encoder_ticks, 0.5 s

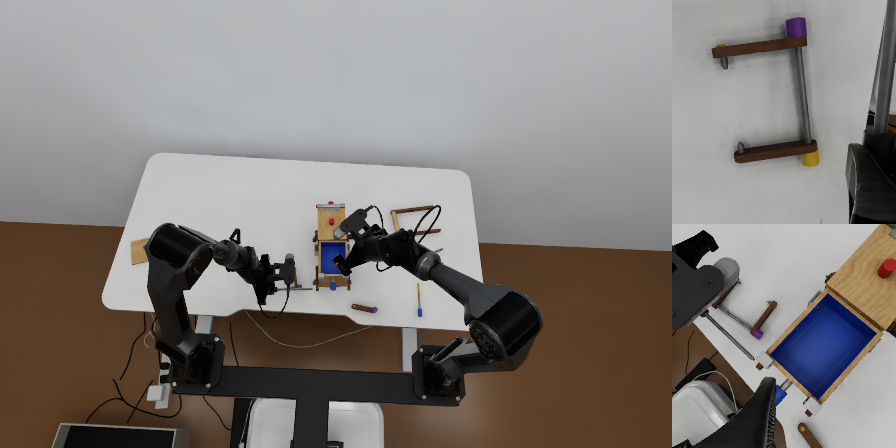R joints 40 81 -48 10 30 -15, 261 -67 287, 32 42 -85, 72 -69 -7, 99. L joints -27 107 -32 -34 17 92, 209 153 98, -7 -14 -99, -99 -7 8, 15. Camera -146 -27 1200, 47 0 -89, 5 -100 2
2502,2972,1505,2166,2384,1879,99,1736,3265,1682,1665,2236,3092,15

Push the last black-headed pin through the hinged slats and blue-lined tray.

2502,2972,1505,2166,2384,1879,100,1720,3273,1660,1689,2249,3045,0
